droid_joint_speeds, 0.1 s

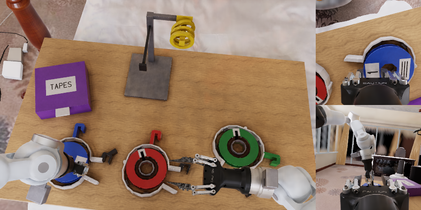R joints -8 24 -53 102 66 29 -53, 350 -34 293, -5 100 0, 99 5 10, 54. L joints -67 -29 123 -128 43 -23 44, 364 247 127, 25 -3 -97, 16 99 1, 43. Camera 151 -32 1072, 44 7 -90, 17 -99 0

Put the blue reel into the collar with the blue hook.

[0.00, 0.00, 0.00, 0.00, 0.00, 0.00, 0.00, 0.46, 0.11, -0.04, 0.00, 0.03, 0.06, 0.08, -0.04, 1.00]
